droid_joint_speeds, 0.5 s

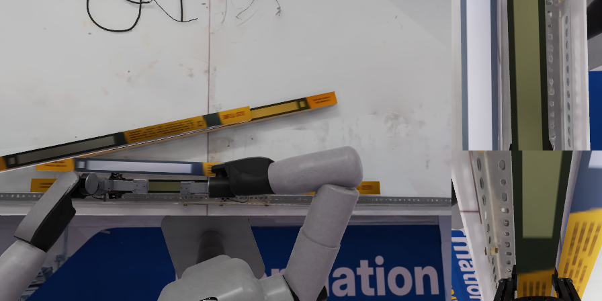R joints 113 33 -136 -121 109 58 -13, 270 -156 54, -5 -12 -99, 93 -35 -1, 43. L joints -103 46 128 -95 -26 16 -59, 402 201 49, -6 -11 -99, -94 35 2, 43. Camera 305 -100 1085, 9 -10 -99, -34 -94 6

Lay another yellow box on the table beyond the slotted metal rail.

[-0.04, -0.01, -0.01, 0.02, -0.02, -0.02, -0.01, 0.49, 0.05, 0.00, -0.03, 0.02, 0.02, 0.00, 0.01, 0.50]
